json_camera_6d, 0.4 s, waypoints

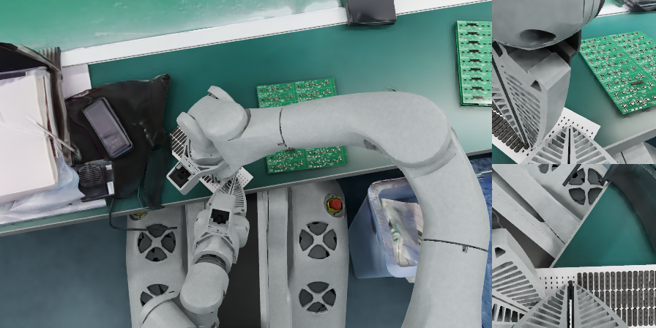R -61 26 1281, 0 29 96, -71 -68 20, 3. L -25 40 1284, 15 -58 80, 98 18 -5, 0. Camera 1261, 1 -28 -96
{"right": {"position": [-0.061, 0.026, 1.281], "rotation": [-0.709, 0.675, -0.205, -0.705, -0.681, 0.199], "gripper": 0.003}, "left": {"position": [-0.025, 0.040, 1.284], "rotation": [0.117, -0.797, -0.593, 0.982, 0.183, -0.051], "gripper": 0.000}}

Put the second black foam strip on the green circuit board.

{"right": {"position": [0.030, -0.030, 1.267], "rotation": [-0.928, 0.356, -0.112, -0.373, -0.892, 0.253], "gripper": 0.000}, "left": {"position": [-0.026, 0.041, 1.280], "rotation": [0.120, -0.800, -0.588, 0.982, 0.182, -0.047], "gripper": 0.000}}
